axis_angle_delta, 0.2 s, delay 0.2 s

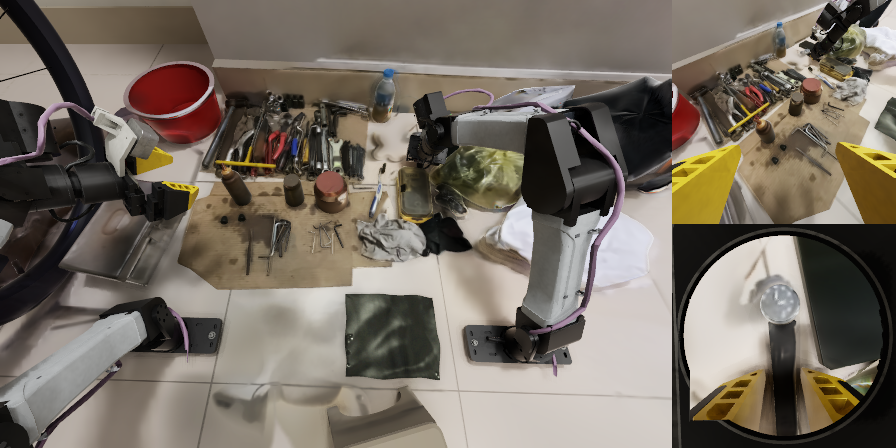R 508 -229 9, 49 -9 -87, -17 -99 0, 37. L 248 297 245, 58 -59 -57, -71 -70 0, 94. Camera -33 3 613, 46 2 -89, 3 -100 -1

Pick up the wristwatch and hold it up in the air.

right position: -0.1 0.0 -0.3; rotation: 0.29 0.92 0.25 0.5; gripper: 3.6
left position: 0.0 0.0 0.0; rotation: -0.57 0.60 -0.56 0.1; gripper: 9.4
